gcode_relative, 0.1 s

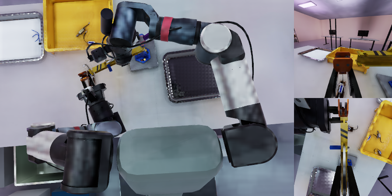R 341 144 258, -7 20 -98, 93 36 1, 9. L 278 294 175, 94 35 1, 35 -94 2, 18. Camera 64 52 1138, 11 -1 -99, -8 -100 0

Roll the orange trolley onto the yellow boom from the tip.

T1 G91 G1 X0.0 Y0.0 Z0.0 A0.0 B0.0 C0.0 S9.0
T2 G91 G1 X1.7 Y-2.4 Z0.9 A-0.1 B-0.2 C-0.2 S0.0
